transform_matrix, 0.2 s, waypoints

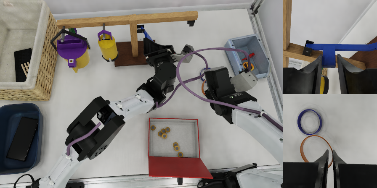R 314 -290 66, 51 -43 -74, -79 -57 -21, 4. L 495 -57 151, 100 2 2, 3 -41 -91, 25. Camera 68 -4 811, 33 -1 -94, -7 -100 -1
right matrix: 0.337 -0.791 0.511 0.314 -0.694 -0.575 -0.433 -0.290 0.636 -0.209 -0.743 0.066; gripper: 0.004
left matrix: 0.013 0.026 1.000 0.495 -0.910 -0.414 0.022 -0.057 0.415 -0.910 0.018 0.151; gripper: 0.025

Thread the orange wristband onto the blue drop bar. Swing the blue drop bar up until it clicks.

right matrix: 0.357 -0.623 0.696 0.367 -0.759 -0.627 -0.172 -0.268 0.544 -0.467 -0.697 0.085; gripper: 0.000
left matrix: 0.014 0.006 1.000 0.495 -0.765 -0.644 0.015 -0.065 0.644 -0.765 -0.005 0.157; gripper: 0.000
